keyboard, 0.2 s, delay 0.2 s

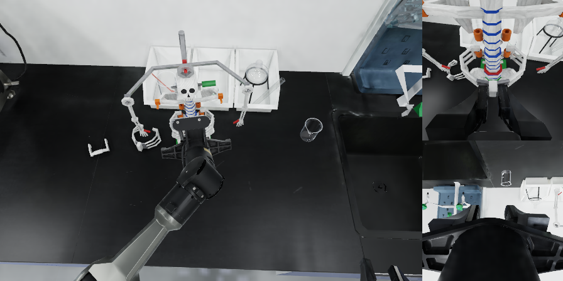R 320 571 28, 18 50 85, -98 4 19, 33. L -42 620 335, -12 66 74, 99 1 15, 11. Camera 839, 0 88 47, 100 0 0

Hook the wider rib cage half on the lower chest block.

L> r1 x11
